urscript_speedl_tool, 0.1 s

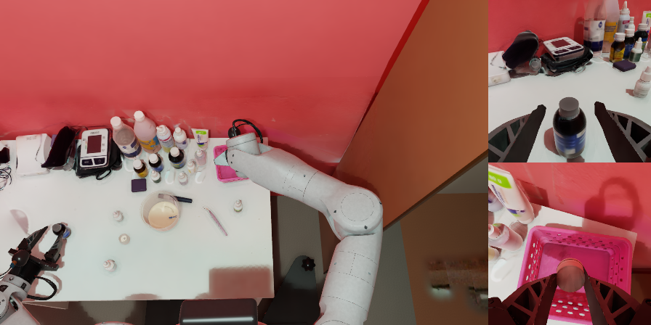R -18 1193 519, -11 91 39, 96 -2 29, 27. L -564 1234 284, 28 31 91, 96 0 -29, 55. Camera 1310, 1 92 38, 100 -1 0

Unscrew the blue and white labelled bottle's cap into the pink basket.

speedl(in_tool([-0.007, 0.021, 0.015, 0.00, 0.00, 0.00]), a=5) # right
rq_move(255) # right
speedl(in_tool([0.038, -0.001, -0.030, 0.00, 0.00, 0.00]), a=5) # left
rq_move(82) # left
